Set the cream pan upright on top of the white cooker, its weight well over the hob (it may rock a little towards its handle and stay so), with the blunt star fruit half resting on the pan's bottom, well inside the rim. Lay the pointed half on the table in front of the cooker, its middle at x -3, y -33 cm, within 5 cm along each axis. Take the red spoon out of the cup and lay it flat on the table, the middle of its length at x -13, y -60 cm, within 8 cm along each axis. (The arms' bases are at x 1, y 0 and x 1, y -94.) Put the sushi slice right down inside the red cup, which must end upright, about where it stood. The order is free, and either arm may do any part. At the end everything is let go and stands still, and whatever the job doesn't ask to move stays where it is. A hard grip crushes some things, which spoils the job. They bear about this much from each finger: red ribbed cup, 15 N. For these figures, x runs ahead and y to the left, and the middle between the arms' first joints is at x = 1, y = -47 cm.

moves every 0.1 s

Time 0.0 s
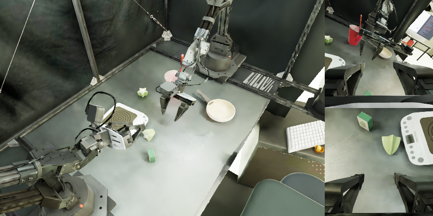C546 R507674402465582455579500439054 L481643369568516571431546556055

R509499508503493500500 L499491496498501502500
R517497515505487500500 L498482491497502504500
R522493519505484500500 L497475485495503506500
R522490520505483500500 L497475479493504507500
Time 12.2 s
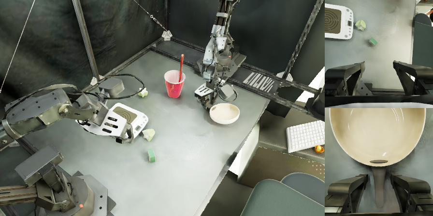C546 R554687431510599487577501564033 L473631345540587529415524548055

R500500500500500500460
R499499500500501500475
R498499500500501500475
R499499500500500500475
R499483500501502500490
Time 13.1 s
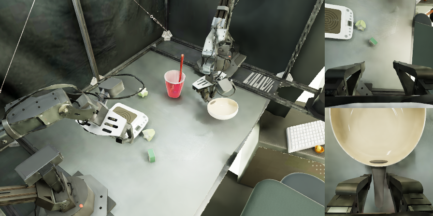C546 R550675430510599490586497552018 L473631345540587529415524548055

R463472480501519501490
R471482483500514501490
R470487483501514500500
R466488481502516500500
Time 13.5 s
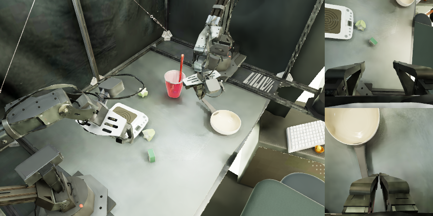C546 R540669425508599491594496533000 L473631345540587529415524548055

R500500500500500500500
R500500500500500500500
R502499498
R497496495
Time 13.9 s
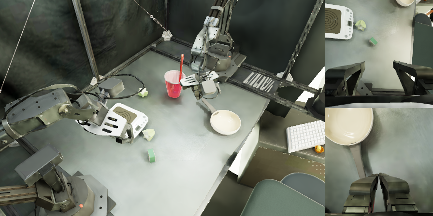C546 R539670426508599493595494531000 L473631345540587529415524548055

R497496495
R497496495
R497496495
R510496494496496501540
R522497493495492502540
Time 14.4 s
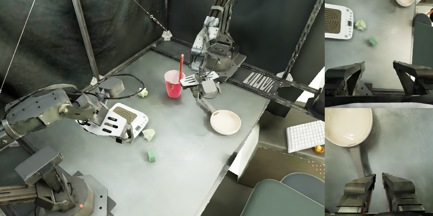C546 R540670425508599491595495532020 L473631345540587529415524548055

R529497495495490502540
R527501496496489501524
R521505498496491501511
R516507499497493501500
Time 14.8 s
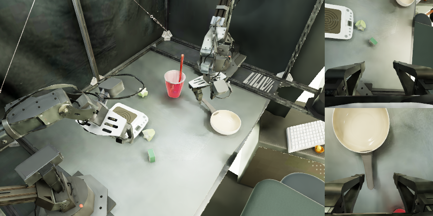C546 R548671423507599488591499542053 L473631345540587529415524548055

R514506499497494501500
R513504499497495501500
R511504500498495501500
R510504500498495500500
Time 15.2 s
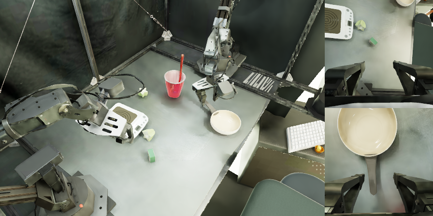C546 R551673422507599486589501546053 L473631345540587529415524548055

R510504500498495500500
R509504500498496500500
R508503501499497500500
R506501501
